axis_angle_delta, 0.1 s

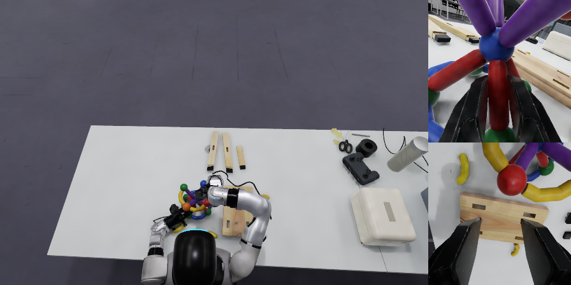R 256 -51 188, 0 2 -100, 100 8 0, 36. L 279 44 52, 57 -82 0, -78 -54 33, 17. Camera -103 -45 1184, 54 -1 -84, -1 -100 0

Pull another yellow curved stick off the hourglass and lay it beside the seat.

right position: -0.9 3.9 0.2; rotation: -0.16 -0.01 0.99 3.5; gripper: 3.7
left position: 0.0 0.0 0.0; rotation: 0.40 0.48 0.78 0.1; gripper: 0.0
